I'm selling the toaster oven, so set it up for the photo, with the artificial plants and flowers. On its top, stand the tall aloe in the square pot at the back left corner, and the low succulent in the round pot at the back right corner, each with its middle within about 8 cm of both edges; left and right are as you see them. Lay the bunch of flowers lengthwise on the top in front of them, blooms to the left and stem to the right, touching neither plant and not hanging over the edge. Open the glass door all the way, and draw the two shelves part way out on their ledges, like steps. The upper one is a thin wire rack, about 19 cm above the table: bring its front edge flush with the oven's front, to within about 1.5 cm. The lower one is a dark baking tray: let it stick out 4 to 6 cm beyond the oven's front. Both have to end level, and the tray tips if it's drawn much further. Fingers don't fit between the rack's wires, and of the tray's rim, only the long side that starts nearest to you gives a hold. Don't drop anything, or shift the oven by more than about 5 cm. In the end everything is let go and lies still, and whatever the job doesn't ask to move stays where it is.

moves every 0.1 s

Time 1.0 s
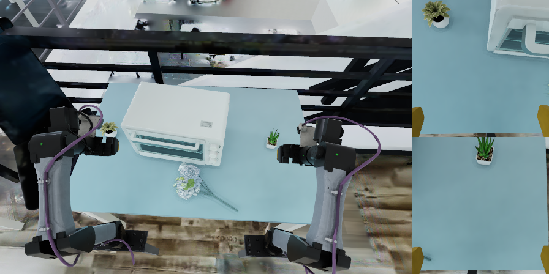C559 R585673335502589546600500496093 L409670342502587550600501496093

L494508506502501499500
L489516511504501497500
L483524518507503496500
L481522523512505495500
L482518527517507495500
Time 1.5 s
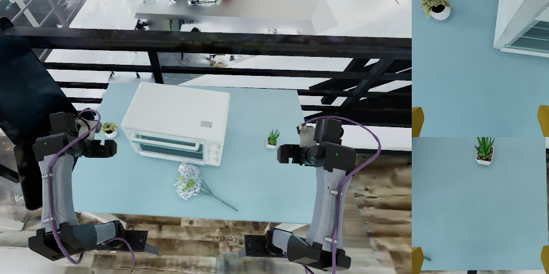C559 R585673335502589546600500496093 L402683345505588548600496498093

L482515529520509495500
L483513531521510496500
L482512532522510497500
L489503527518509498500
L488507527518509498500
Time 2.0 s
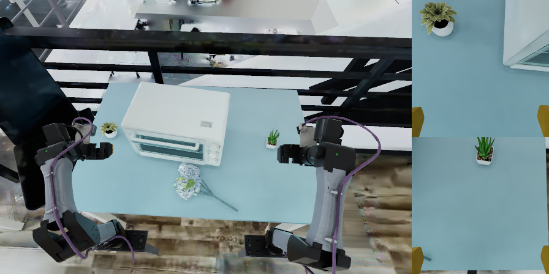C559 R585673335502589546600500496093 L394693353512579560599491493093

L486512528518510498500
L483522526517509497500
L482524527517509497500
L482522529519510498500
L484516528519510499500
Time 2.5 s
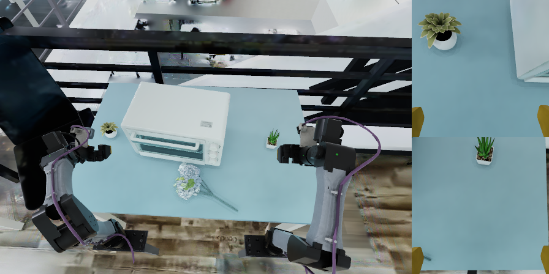C559 R585673335502589546600500496093 L387707359519570569598487486093

L483516527520510500500
L482516527521510500500
L484513523520509500500
L482514523520509501500
L480514523522510502500
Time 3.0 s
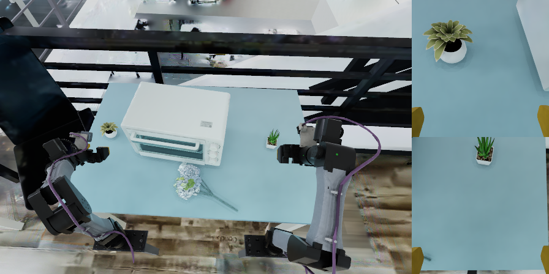C559 R585673335502589546600500496093 L381717366525559577597487479093

L481512521520510502500
L481515519520510502500
L481515519521510502500
L483513517520510503500
L485516517519509503500
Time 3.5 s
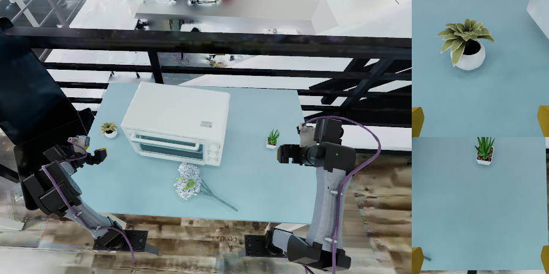C559 R585673335502589546600500496093 L371730373530544584595490471093

L488511519518509504500
L489509520517509504500
L490502517515507504500
L494493518513506504500
L498489518511505503500
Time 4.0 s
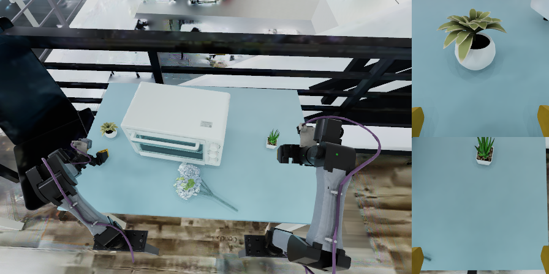C559 R585673335502589546600500496093 L369738378534536587594496465093

L500490518509504502500
L502494516506504500500
L506497515504504499500
L506497515504504499500
L505498515504503499500
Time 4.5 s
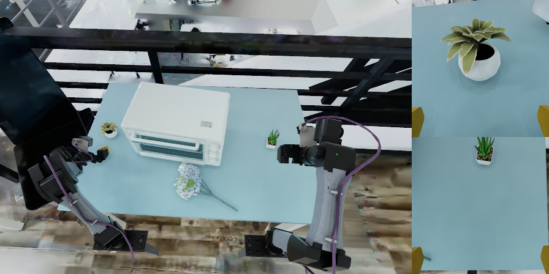C559 R585673335502589546600500496093 L369738382534532588593500464093

L504499514503502499500
L503498512503502499500
L501497510503502499500
L499496508
L499497507
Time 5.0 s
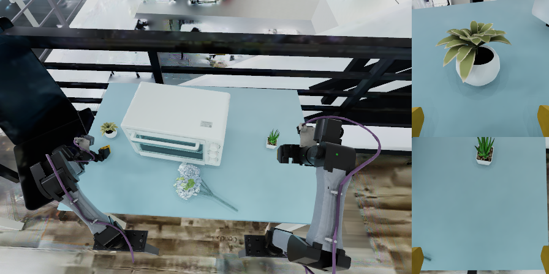C559 R585673335502589546600500496093 L370738384535531588593500463093

L500497506
L500497506
L501498505
L502498503
L503499501
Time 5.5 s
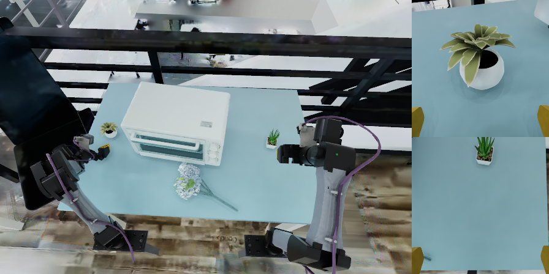C559 R585673335502589546600500496093 L369738385535530589593500463093

L503499500
L502499500
hold
hold
hold
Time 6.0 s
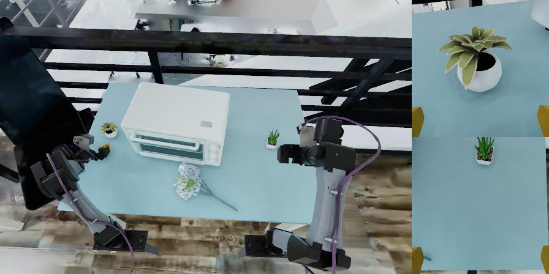C559 R585673335502589546600500496093 L370737385536529588592500462093

hold
L502502507
L505504514
L508505521
L508505525
L504506526499496501500
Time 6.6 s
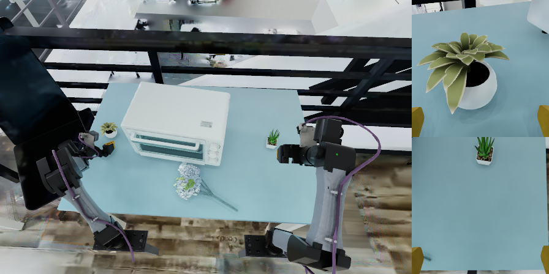C559 R585673335502589546600500496093 L375739392541528587591499458093

L501507527499495502500
L500508526499494502500
L499508525499494502500
L498507521499494501500
L496506517499494501500
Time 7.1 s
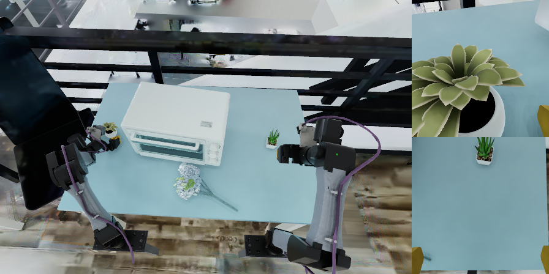C559 R585673335502589546600500496093 L379741401541528587591499458093

L493504511500494502500
L492503506500495502500
L491501503500495502500
L491501503500495502500
L492500502500495502495
